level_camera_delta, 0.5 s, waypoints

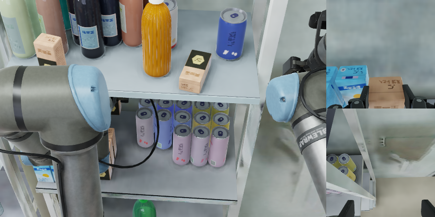R 343 703 771, 4 87 50, 100 0 -9, 88. L -165 962 1007, 6 50 86, 100 0 -7, 48. Camera 1145, 0 72 69, 100 0 0

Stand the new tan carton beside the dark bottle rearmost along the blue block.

L499525506500500500482
